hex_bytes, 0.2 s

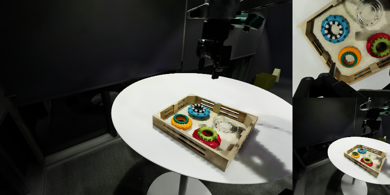R 205 174 474, -2 100 2, 17 2 -99, 88. Camera 396, -2 48 88, 100 4 0

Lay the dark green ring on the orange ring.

7FB802803800800800000
